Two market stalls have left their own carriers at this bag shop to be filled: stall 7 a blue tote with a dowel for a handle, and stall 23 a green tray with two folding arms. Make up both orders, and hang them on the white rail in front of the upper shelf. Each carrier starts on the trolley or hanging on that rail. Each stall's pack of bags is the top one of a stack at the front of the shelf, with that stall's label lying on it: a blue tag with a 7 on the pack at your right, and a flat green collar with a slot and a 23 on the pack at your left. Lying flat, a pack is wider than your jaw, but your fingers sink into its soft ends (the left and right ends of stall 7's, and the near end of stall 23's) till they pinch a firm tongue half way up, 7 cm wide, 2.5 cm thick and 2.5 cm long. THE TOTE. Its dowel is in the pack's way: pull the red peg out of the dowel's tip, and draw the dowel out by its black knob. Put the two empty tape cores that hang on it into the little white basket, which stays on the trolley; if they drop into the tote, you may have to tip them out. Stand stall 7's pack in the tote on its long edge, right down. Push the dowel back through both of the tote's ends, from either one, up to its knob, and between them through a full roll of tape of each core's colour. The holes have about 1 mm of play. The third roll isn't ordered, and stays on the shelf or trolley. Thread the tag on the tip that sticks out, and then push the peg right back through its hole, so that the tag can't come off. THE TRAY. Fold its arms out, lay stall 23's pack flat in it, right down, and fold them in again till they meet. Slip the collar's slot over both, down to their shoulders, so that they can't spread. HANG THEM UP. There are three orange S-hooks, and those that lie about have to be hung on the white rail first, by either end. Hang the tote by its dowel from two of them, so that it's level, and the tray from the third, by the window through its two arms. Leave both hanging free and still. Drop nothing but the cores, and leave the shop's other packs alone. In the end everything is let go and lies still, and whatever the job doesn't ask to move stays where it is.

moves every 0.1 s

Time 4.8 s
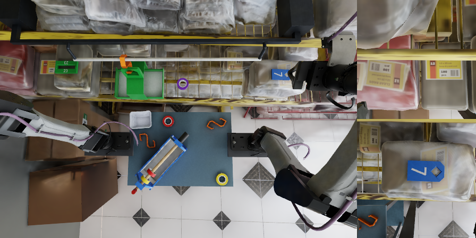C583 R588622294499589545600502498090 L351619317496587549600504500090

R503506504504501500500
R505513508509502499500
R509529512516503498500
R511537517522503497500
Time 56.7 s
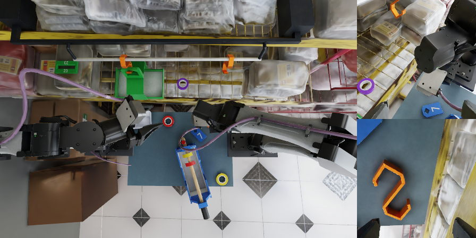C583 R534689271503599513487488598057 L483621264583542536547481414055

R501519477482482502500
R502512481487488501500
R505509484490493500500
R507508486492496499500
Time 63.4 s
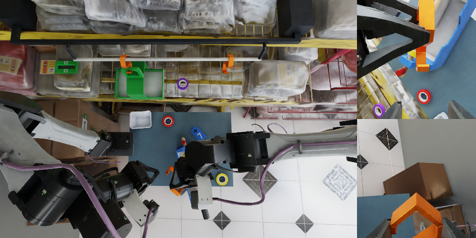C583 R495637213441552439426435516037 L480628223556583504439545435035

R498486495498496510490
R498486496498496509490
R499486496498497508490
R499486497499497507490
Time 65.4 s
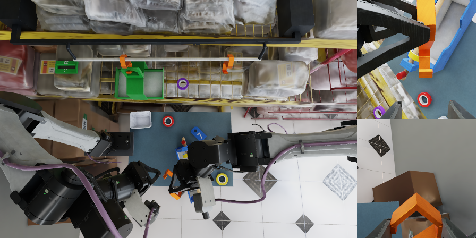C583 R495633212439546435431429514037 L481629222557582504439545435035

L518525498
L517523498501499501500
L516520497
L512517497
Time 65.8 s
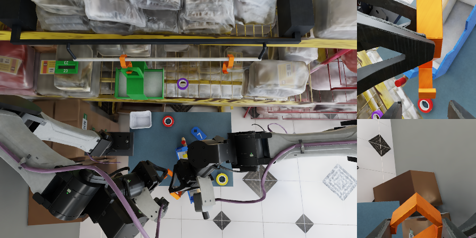C583 R495633212440546435431429514037 L486634222557582506441546434035

L510516499
L506513499
L504510498
L502508498
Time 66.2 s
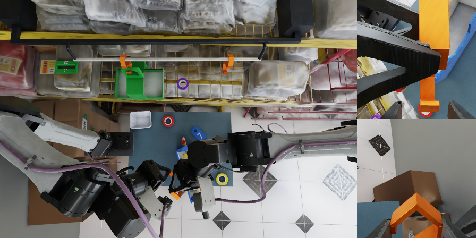C583 R495633212440546435431429514037 L487636222558581505441546434035

L501508499
L501508499
L500508500
L500507500
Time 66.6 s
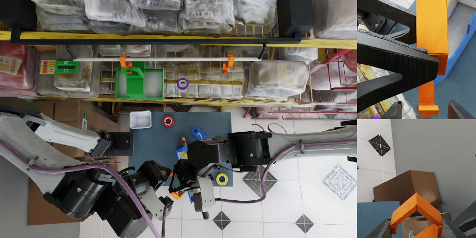C583 R495633212440546435431429514037 L488637222557582505440546434035

L499505500
L500502500
hold
hold
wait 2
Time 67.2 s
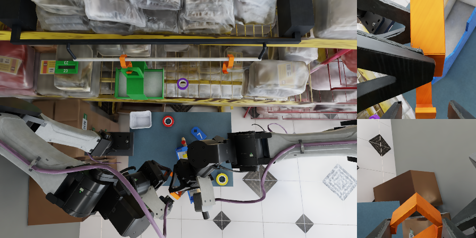C583 R495633212440546435430430514037 L488638222556582505440545434035

L500500500500500500466
L500500500500500500466
L500500500500500500487
L500500500501500500488
L500500500501500500488
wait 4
R500500499500500500519
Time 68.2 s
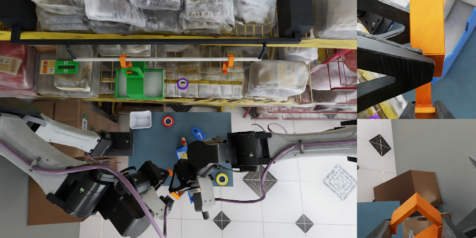C583 R495633212440547435430430514037 L488638222556583505439545435013

R500499500500500500519
R500499500500500500517
L500498501
L499497501
L499498501
L499498500
L500497500
L500497500
L500498500
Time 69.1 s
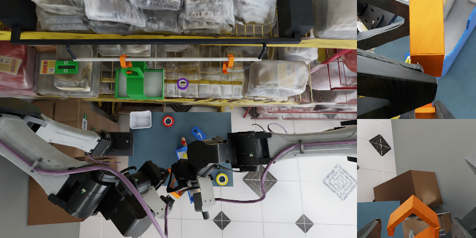C583 R495633212440547435430430514054 L488639222556583506439546435013

L500497500
L500497500
L500498500
L500498499
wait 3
R507495506
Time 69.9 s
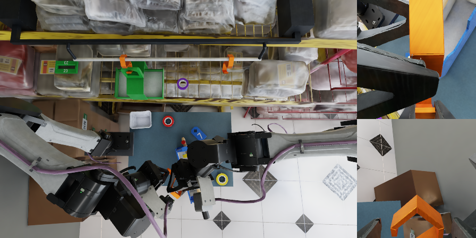C583 R495633212440547435430430514054 L488638222556583506440546435013

R514491513500500499500
R520488517500500498500
R523486516500500498500
R524496509501500493500 L495504495
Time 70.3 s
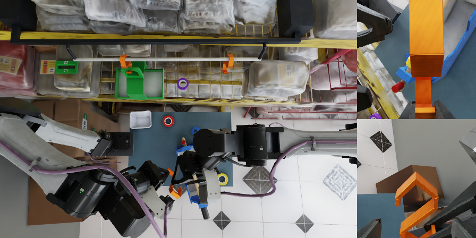C583 R499631218439549438429431516054 L488638222556582506440546434013

R524509505502500488500 L490508489500499499490
R527531501508504478500 L490510491500497499490
R530548500514507471500 L492512498500494500490
R538561494522505468500 L499510514500483499490
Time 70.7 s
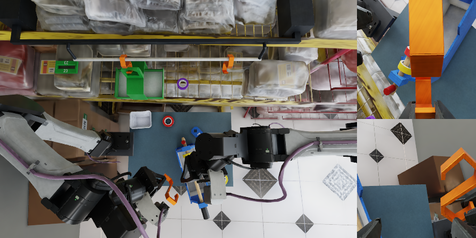C583 R507639217449564442417445513054 L485638218558581505442546433013

R544568491528502467500 L504508524499475498490
R552567492534496473500 L513507542499459495490
R558566495538492478500 L519506557499447492490
R559567503542486485500 L524502569500439487490
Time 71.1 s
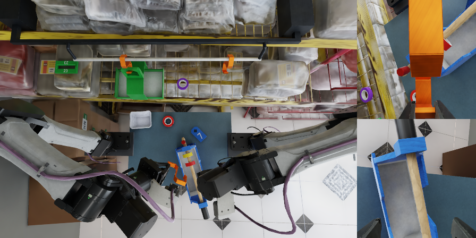C583 R523657208475589461406468488054 L490640230556579526474546415013

R557570508545482489500 L525496573502436481490
R550571509545474497500 L524493575504436476490
R543569505543466502500 L522492575506437473490
R533561501536463507500 L520492576509440468490
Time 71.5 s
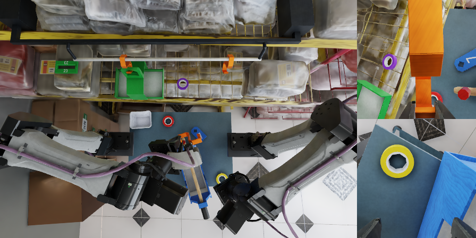C583 R542679205491600497416491446054 L499639251543567560540545420013

R523553496529462510500 L520490577512441465490
R513538496520469511500 L519489577515445461490
R507527498515475509500 L519488576518449459490
R500514502509486507500 L515489571520457461490
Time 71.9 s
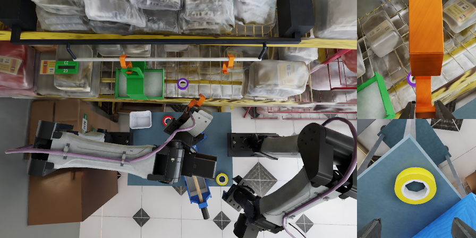C583 R548691201484598512438499421054 L507638274521548585589527463013

R497507506506492505500 L514489565522463465490
R498503509505496504500 L510490550519472473490
R499503511505497502500 L508492537516479479490
R501503511505497502500 L502494521512488488490
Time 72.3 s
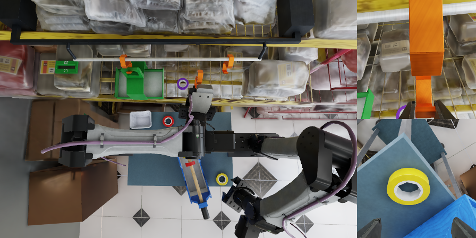C583 R547692201480597512441498420054 L512635290506531595600502493013

R501503512505497501500 L498497511508493495490
R501503511505498501500 L496499506506496501490
R501501507503498500500 L496501505505498503490
R501500505 L496504505504498506490
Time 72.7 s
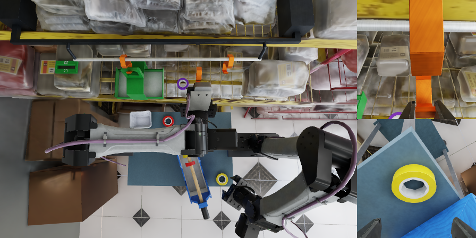C583 R547693203479597514442500418054 L513633291505528596600494497013

R502500504 L495505504503499507490
R502500503 L495506504503499507490
L496505503502499505490
L496504501501500505490
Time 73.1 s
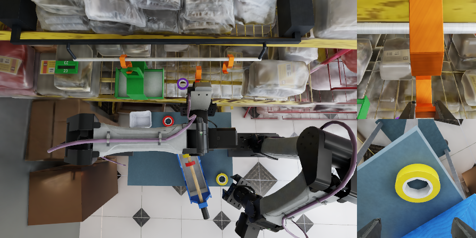C583 R547693203479597516443501418054 L512634292503525597600497498013

L498504500500500504490
L498502500
hold
hold
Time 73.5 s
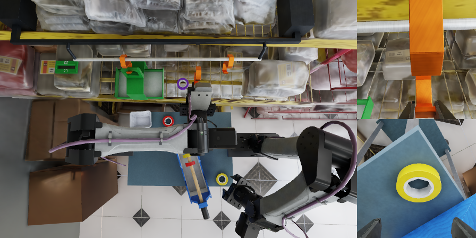C583 R547693204479597516443501418054 L512635292502525597600500498014

hold
L502500506
L503499512500501499490
L503499518
L503495520500501496490
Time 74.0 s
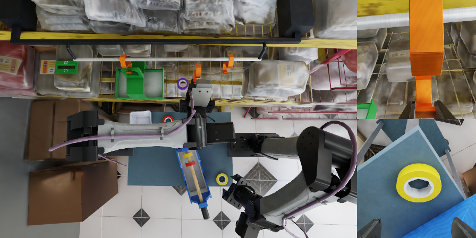C583 R547693204479597516443501418054 L511638296500525597600506499013

L504489519500501493490
L505488516499501492490
L506492514499502492490
L505496517499501492490
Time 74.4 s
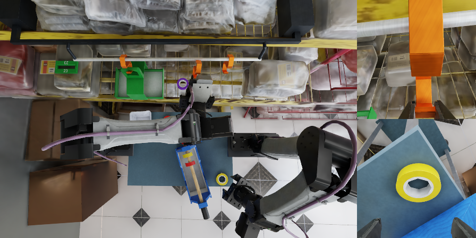C583 R547693203479597516443501418054 L511638299501524597600507497014

L503501519498500492490
L503505520498499492490
L503507517497499492490
L502508515497499493490
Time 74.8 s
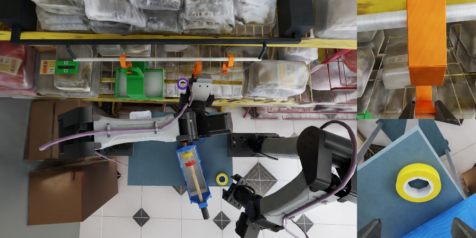C583 R547693203479597516443501418054 L512640300502522597600506496014

L501506513496499493490
L500505513496499494490
L500503512496499494490
L500503512496499494490
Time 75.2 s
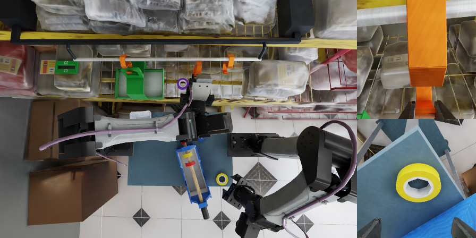C583 R547693203479597516443501418054 L512641301502522598600505496014

L500503512496499494490
L500503512496499495490
L499502512496499495490
L499502512496499495490
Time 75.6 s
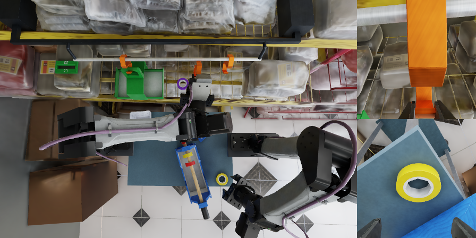C583 R547693203479597516443501418054 L512641301503522598600505496014

L499502512496499495490
L499502512496499495490
L500502512496499495490
L500502512496499495490
L500502512496499494490
L499501507496498494490
L499501502496498495490
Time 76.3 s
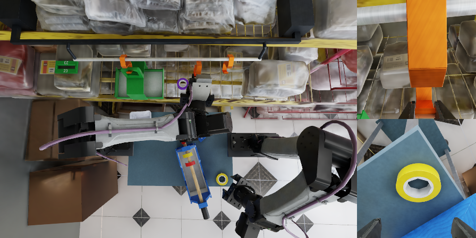C583 R547693203479597516443501418054 L512641301502522597600505497014

L499500498496498495490
L501497493496499494490
L504493491496500494490
L505491490495501494490
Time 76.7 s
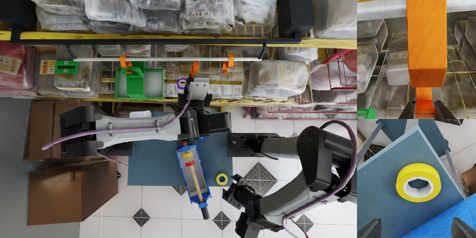C583 R547693203479597516443501418054 L510642301499524597600506499014

L506489490494501494490
L506488490494501494490
L506489490493501495490
L505490489492501496490
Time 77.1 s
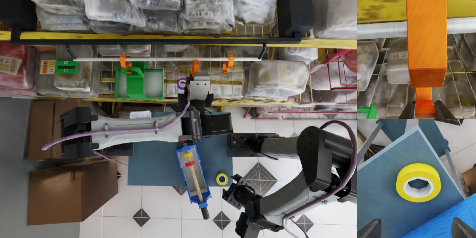C583 R547693203479597516443501418054 L510637299499527596600504500014

L505492490492501497490
L505492490492501497490
L504496491493501497490
L505499492494501497490
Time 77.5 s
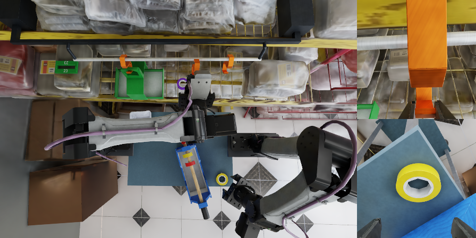C583 R547693203479597516443501418054 L510635298499531595600504500014

L505502493495502497490
L506501494496502496490
L507500494497502495490
L507500494497502496490
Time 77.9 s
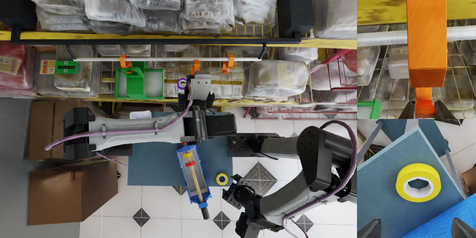C583 R547693203479597516443501418054 L510635297499533594600505500014

L506499495498501496490
L504498498498501496490
L503498499499500497490
hold
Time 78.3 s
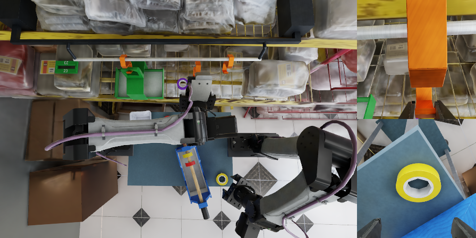C583 R547693203479597516443501418054 L511635296501535594600502498014

L500498501
hold
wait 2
L500498504
L500496508501500499490
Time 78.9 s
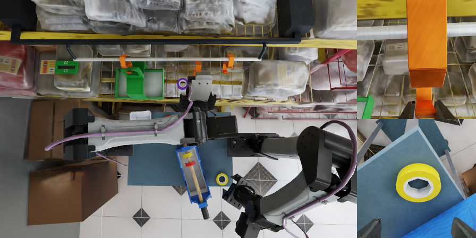C583 R547693203479597516443501418054 L512635296501535594600501498014

L500496510
L499495513502500500490
L496497513
L495498512
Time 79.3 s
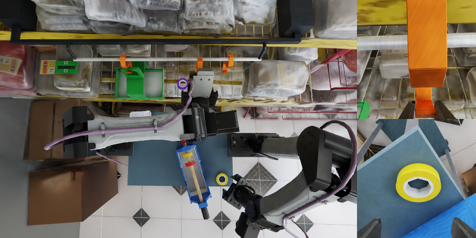C583 R547693203479597516443501418054 L513635299502534594600500498014

L496499510
L496499509
L496501508
L496503508
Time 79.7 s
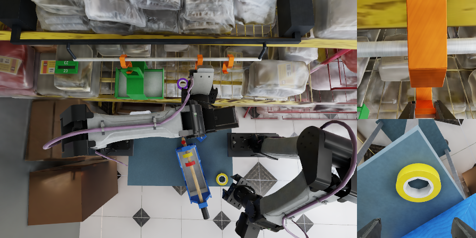C583 R547693203479597516443501418054 L513636302501533594600501498014

L496504507
L496505507
L496506506
L496508505
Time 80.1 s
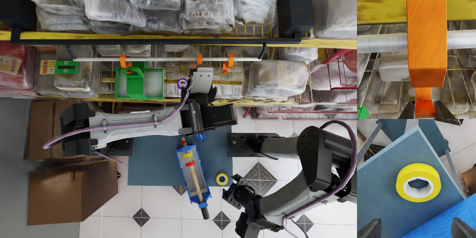C583 R547693203479597516443501418054 L512638303501533594600502498014

L496508504
L496508503
L496505503
L496502503
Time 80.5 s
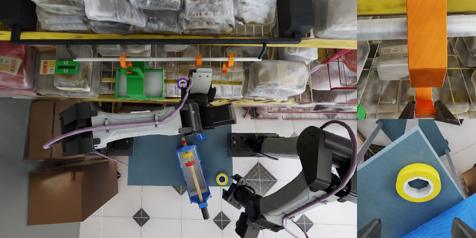C583 R547693203479597516443501418054 L513640304502533594600501498014

L495501502
L495501502
L495501501
L495501501
